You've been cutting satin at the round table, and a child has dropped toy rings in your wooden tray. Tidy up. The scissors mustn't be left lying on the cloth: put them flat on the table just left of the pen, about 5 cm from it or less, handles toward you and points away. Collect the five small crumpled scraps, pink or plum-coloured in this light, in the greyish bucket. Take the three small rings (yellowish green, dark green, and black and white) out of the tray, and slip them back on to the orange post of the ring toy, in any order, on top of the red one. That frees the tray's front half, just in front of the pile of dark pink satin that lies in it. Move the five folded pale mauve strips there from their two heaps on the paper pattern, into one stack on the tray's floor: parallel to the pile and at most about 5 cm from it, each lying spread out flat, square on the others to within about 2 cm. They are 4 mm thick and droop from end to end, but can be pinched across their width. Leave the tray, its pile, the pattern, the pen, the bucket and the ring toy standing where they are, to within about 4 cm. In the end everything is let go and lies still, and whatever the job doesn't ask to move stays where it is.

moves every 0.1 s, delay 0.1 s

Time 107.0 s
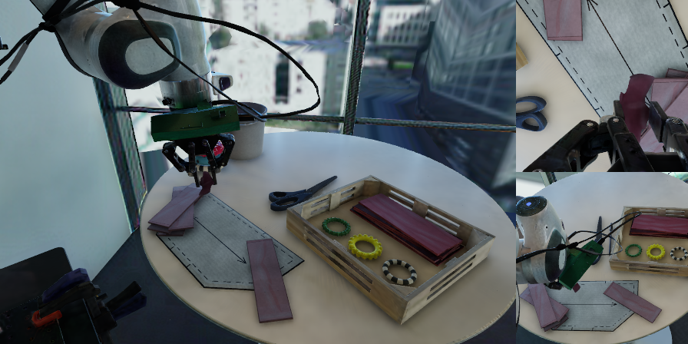C528 R475581395506599510402508484029e411445319

R510485543
R510485545503501499490
R511486547503501499490
R513484552503501499490
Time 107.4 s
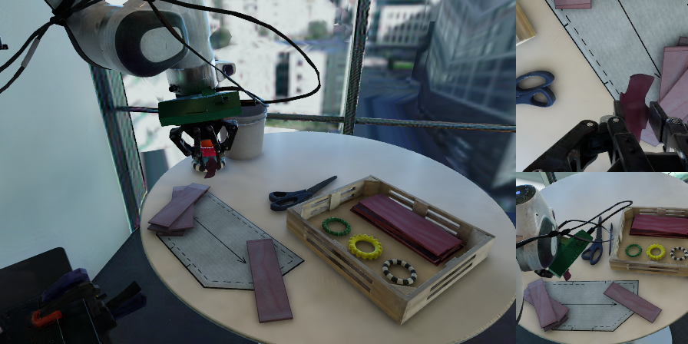C528 R476578406508599513402510486029e413446322

R511487543
R512487545502501499490
R512487547503502499490
R513486553503502499490
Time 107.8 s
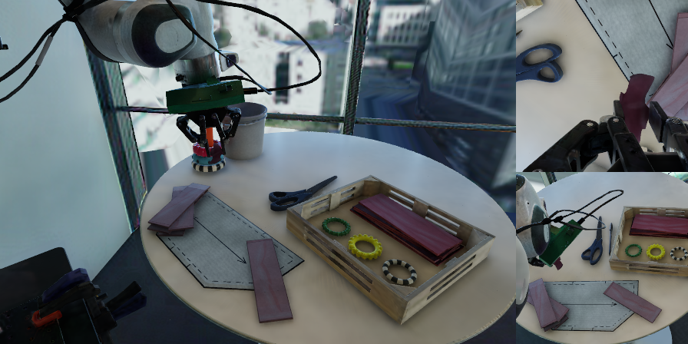C528 R478575418510598515402512487029e416448326

R511488544
R512488546502501499490
R513488548503501499490
R514487553503502498490
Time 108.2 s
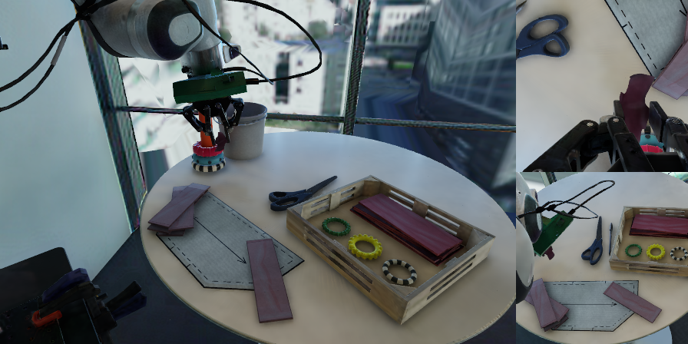C528 R479573429511598518402513489029e420450330

R512489544
R512489546502501499490
R514489547502501499490
R516488552503502498490
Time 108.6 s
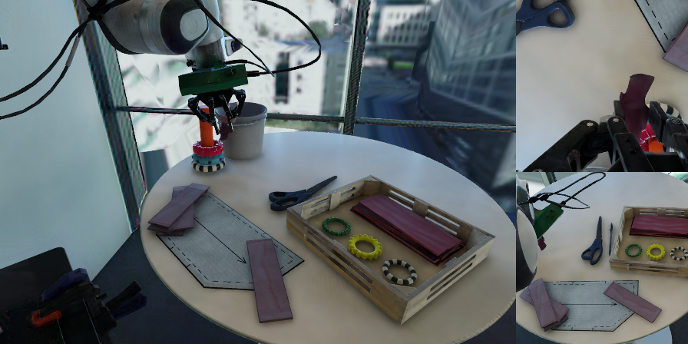C528 R480571441512597521402514490029e423453336

R515489544502502498490
R515490545502502498490
R516490547502502498490
R517489552503502498490
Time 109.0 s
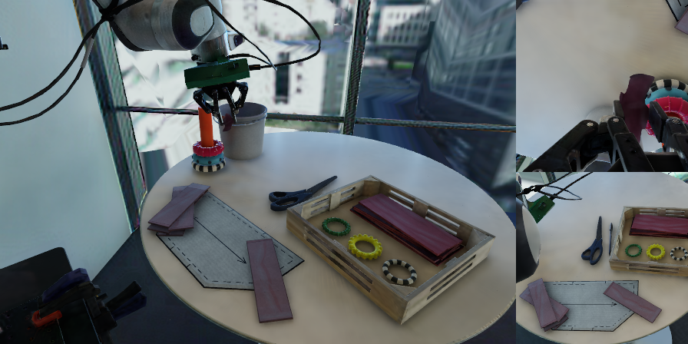C528 R481569453514596523402516492029e426458341

R515490544502501498490
R516491546502501498490
R516491548502502498490
R517490553503502497490
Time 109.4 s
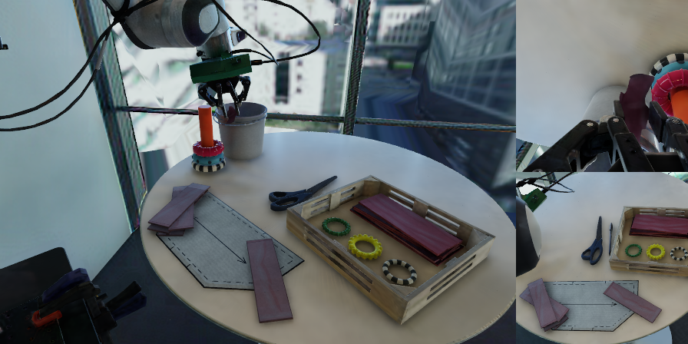C528 R482568464515596526402517493029e428463347

R516491545502502497490
R516493547502502497490
R517493549503502497490
R518493554503502497490
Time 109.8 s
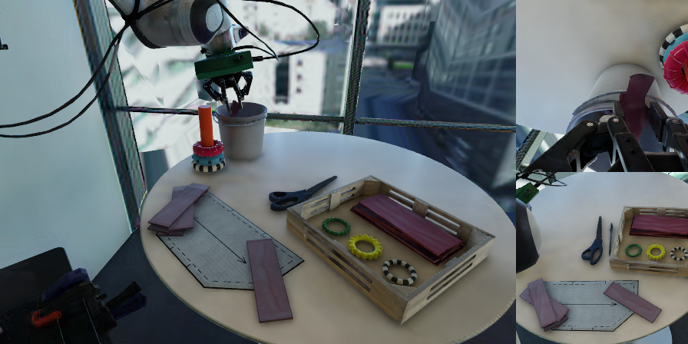C528 R484567476516595528402518495029e430469354

R516493545502501498490
R516496547502501497490
R517497550503502497490
R518498555504502497490
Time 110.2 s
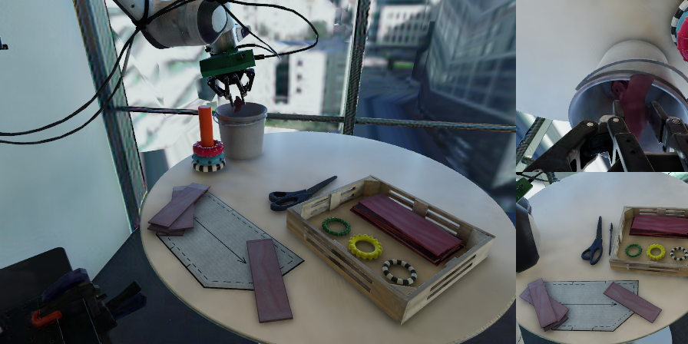C528 R485568487517594530402519496029e431478361

R516497544503502497490
R516503544502502497490
R517508545502502497490
R516507542502501497490
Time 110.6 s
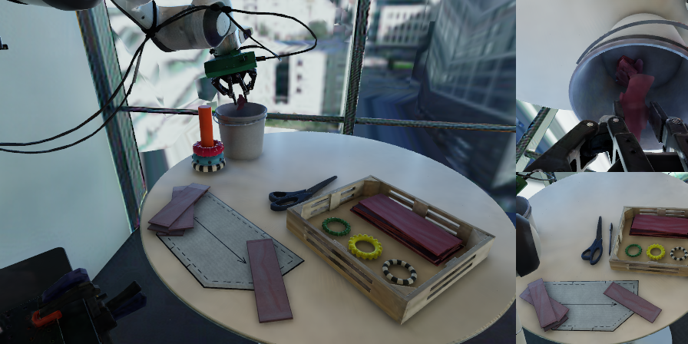C528 R486570498518593531402520498029e432490368

R515518536503501497490
R514528528503501497490
R513524520502501497490
R512527514502501497490
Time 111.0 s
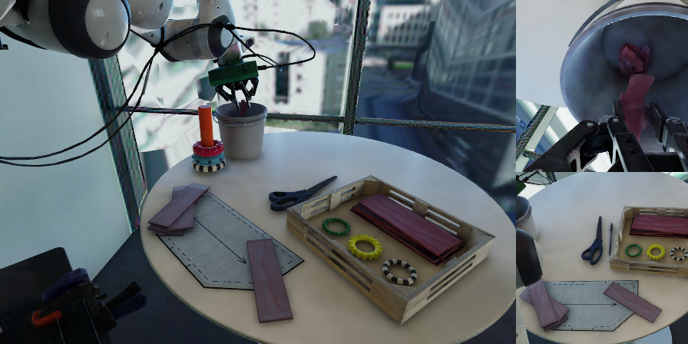C528 R487580505518593532402520499029e432503373

R511525511502501497490
R509520509502500497490
R509518509503500496490
R509514510503500496490
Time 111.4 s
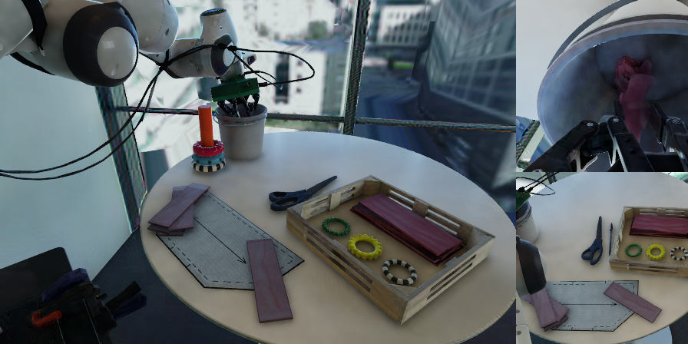C528 R488590506518593531402519499029e432512375

R509510510503500496490
R509507510503500496490
R510500510504500496490
R510498510504500497490
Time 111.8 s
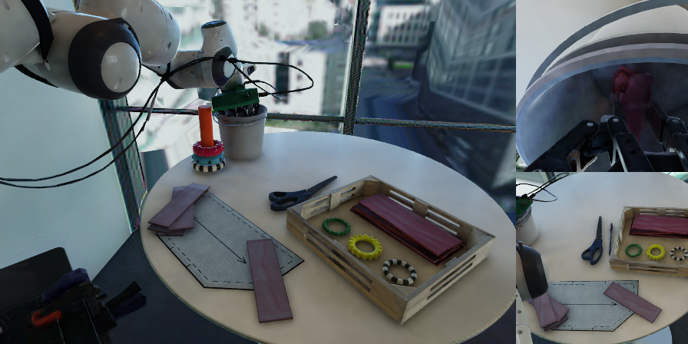C528 R488596506518593531402520499029e432516376

R510497509503501497490
R509498508503500497490
R508500508503500497490
R507501507503500497490
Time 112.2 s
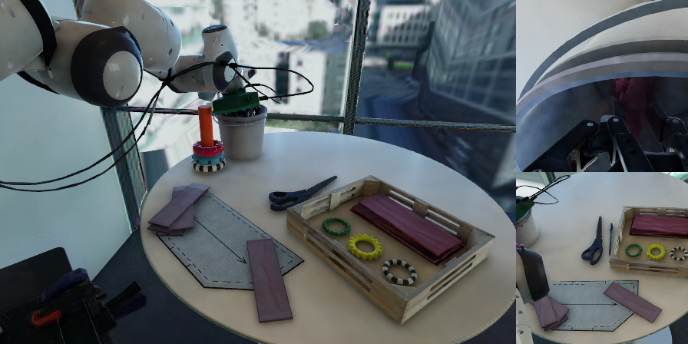C528 R488598506519593531402520499029e432519376

R508499508503500497490
R508495508503500497490
R508492509503500497490
R508491508503500497490
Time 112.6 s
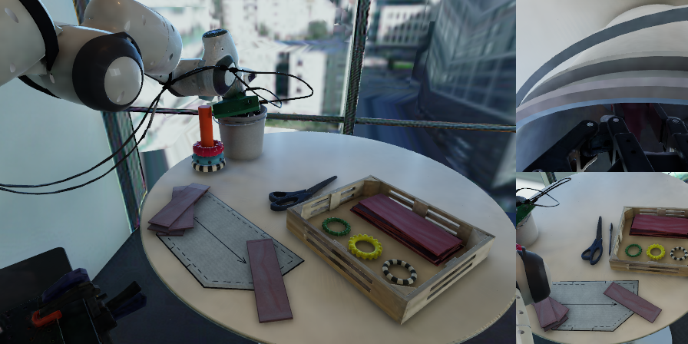C528 R488600506519593531402520499029e432520376

R507491508503500497490
R507491507502500497490
R506492506502500497490
R504495505
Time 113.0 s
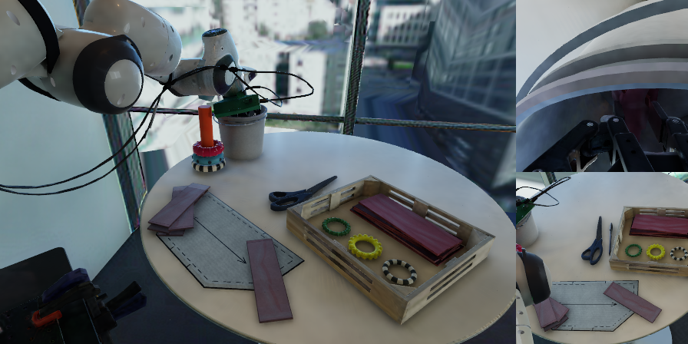C528 R489598508520592533402522500029e432521376

R503498502
hold
hold
hold
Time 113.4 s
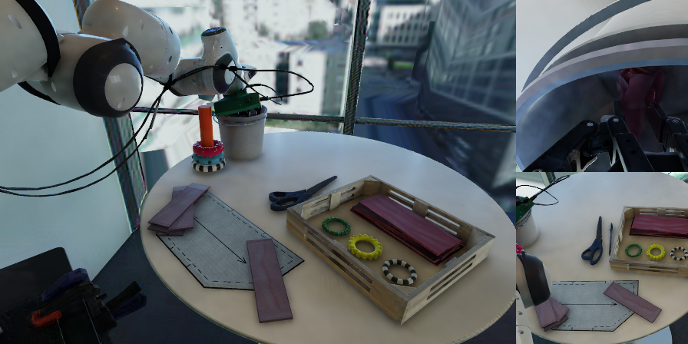C528 R490598508521592534403523500029e431523376

hold
hold
hold
R499500499500500500514
R499500499500500500514
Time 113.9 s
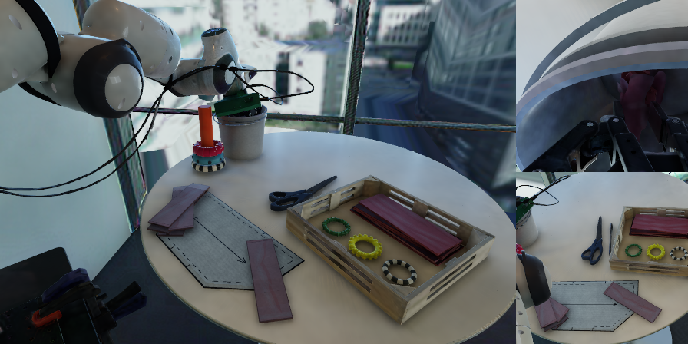C528 R490598508522592534403523500029e431523376

R499500499500500500514
R499500499500500500507
hold
R499501498
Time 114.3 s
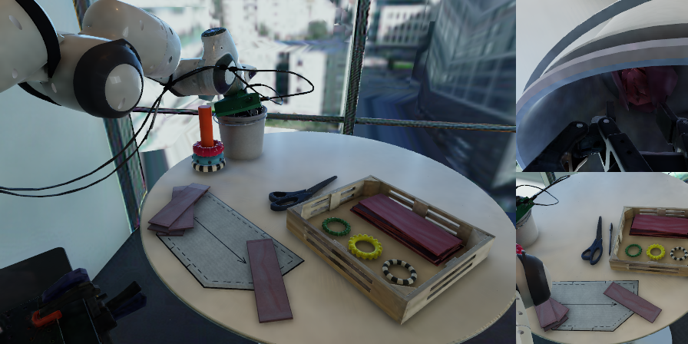C528 R490598509522591534403523500043e431523376

R499501498
R499500498
R500498498
R500497498
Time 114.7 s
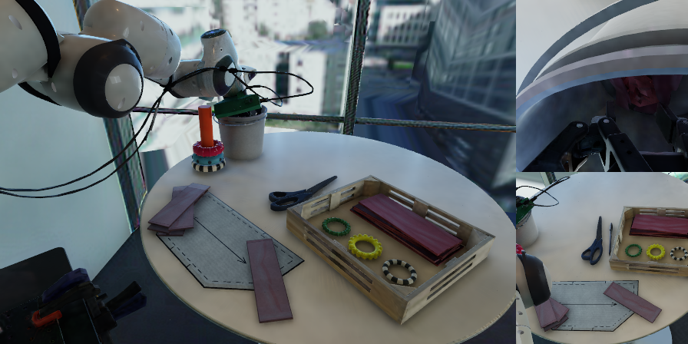C528 R490599508522591534403523500043e431523376

R501497498
R501488499
R501480499
R500461499
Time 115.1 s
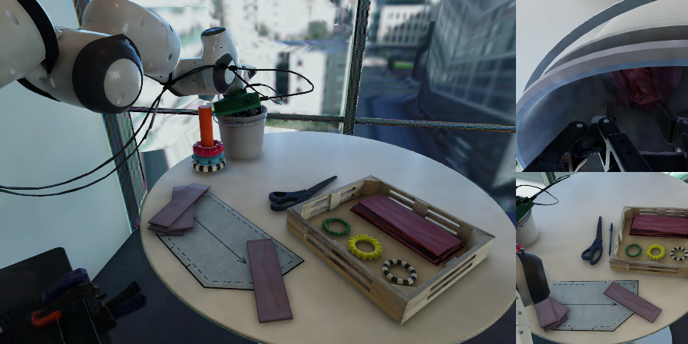C528 R490596508522591534403523500043e431519376

R499446499
R499433496498500501500
R498427491496500503500
R504433476495500504536
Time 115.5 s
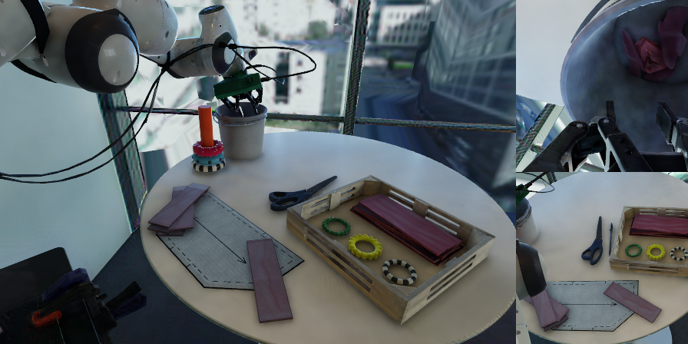C528 R492578509524590535403525501043e432510375

R509441464494500505536
R512462454494499506533
R512478449493498507523
R509489449494497507514
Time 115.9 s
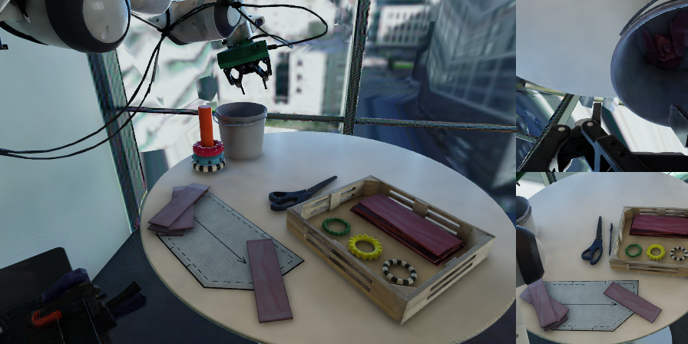C528 R499561500524592532403524504075e434496370

R501497461495496507500
R499500463496495507500
R500501464496495506500
R504501462497495506500
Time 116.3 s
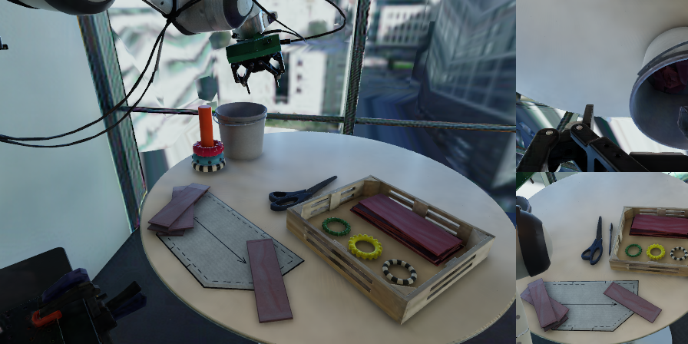C528 R505560487521594526402521503080e437486363

R503499471498495505500
R505500471499495505500
R506501470499495505500
R508503467499496505500
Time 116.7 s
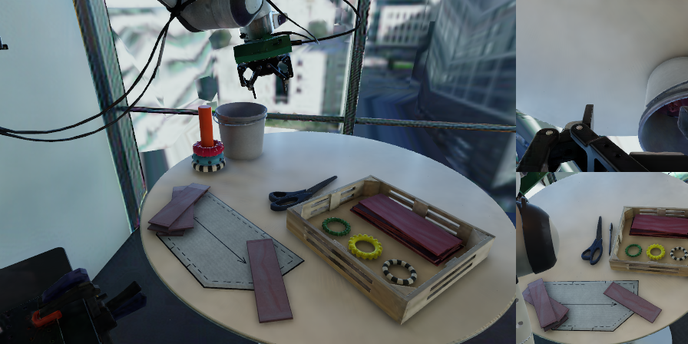C528 R510561475519596522402519503080e438480357

R505502476500496505500
R506503476500496505500
R507503475500495505500
R509505471500495505500
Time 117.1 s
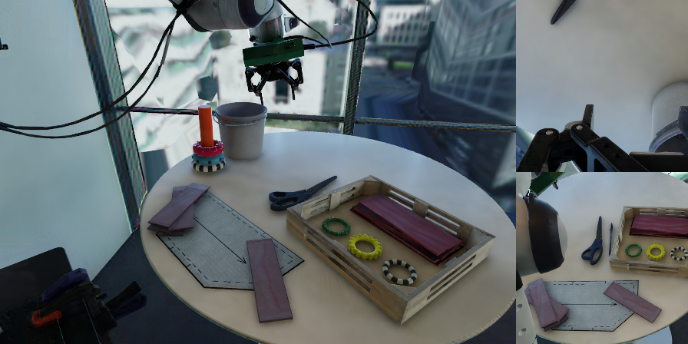C528 R515563464517597519401516503080e440476352

R506503479501495504500
R508504478501495504500
R508504477501495504500
R510506474500495504500
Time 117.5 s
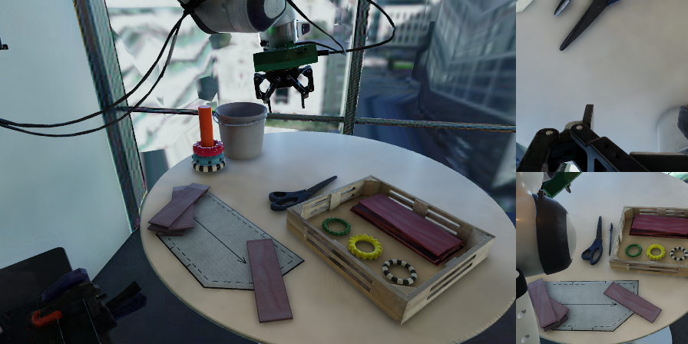C528 R520565453514598516401514503080e442473348

R508504482501496504500
R509504481501496504500
R510505479501496504500
R512507475501495504500
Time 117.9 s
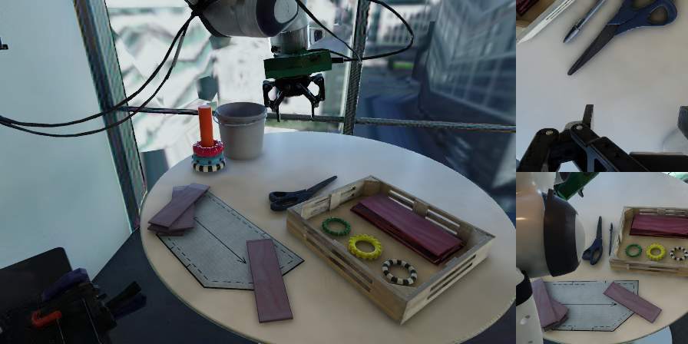C528 R525568442513598513401512503080e443471344

R509505482501495504500
R511505481501496504500
R512506480501496504500
R513508476500496504500
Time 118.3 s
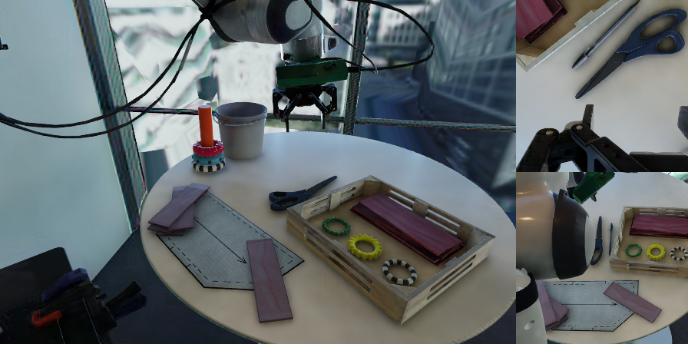C528 R530571432511599511401510503080e445470341

R510506483501495504500
R511506481500495504500
R513507479500496504500
R515508475500496504500
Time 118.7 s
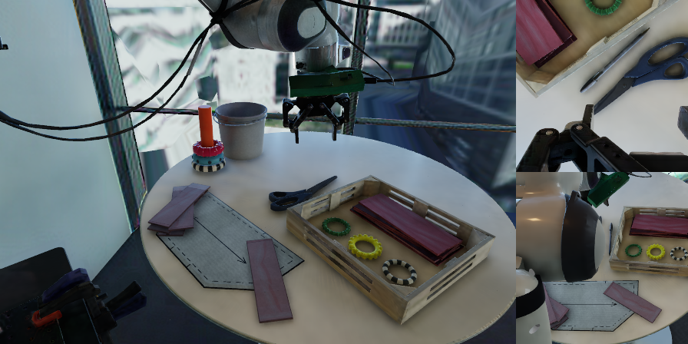C528 R535575422509599508400509503080e448470338

R512506482500496504500
R513507480500496505500
R514509479500496505500
R516511476499496505500
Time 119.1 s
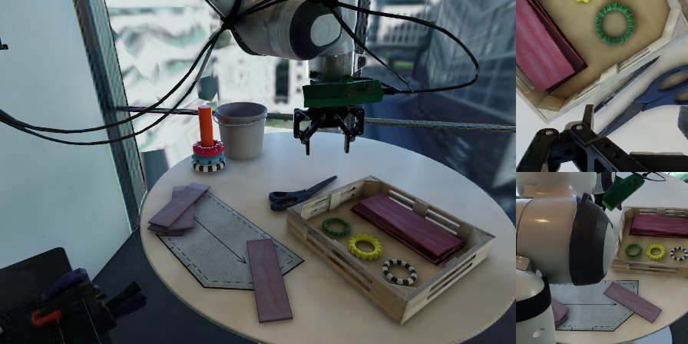C528 R540577412507600506400507503080e449470335

R512510484500496505500
R514512484500496505500
R515513483500495505500
R517514482500495505500
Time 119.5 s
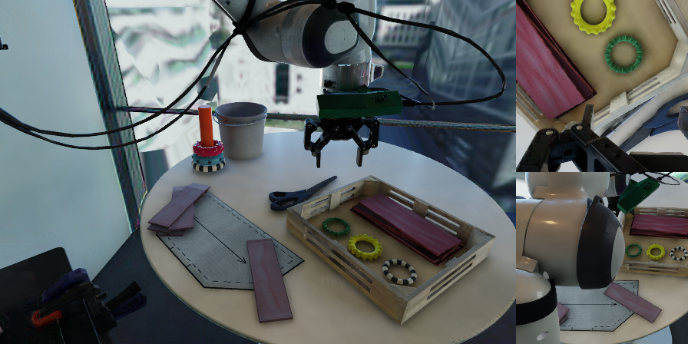C528 R545580401505600503400505504080e452471333

R520516478500496505500
R521516479500496505500
R519514486500496505500
R518512491501496504500
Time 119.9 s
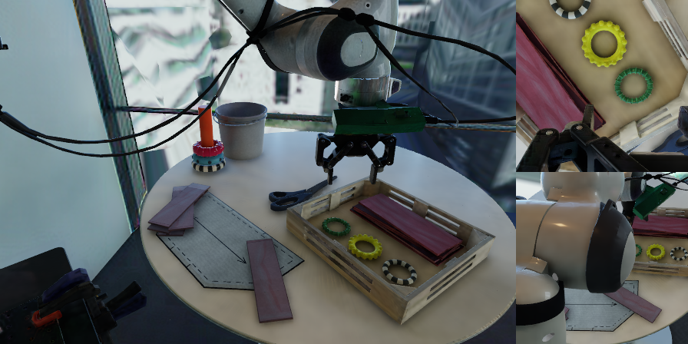C528 R549585390503600500400503504080e454472330

R517510497501495503500
R516508500502495503500
R514506505502495503500
R514505507502496503500
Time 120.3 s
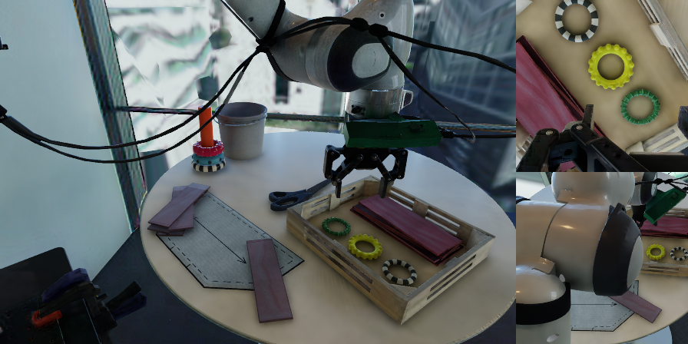C528 R552587384502600498400502504080e456473329

R514505508502496503500
R514505508502496503500
R514505507502495503500
R514505507502495502500
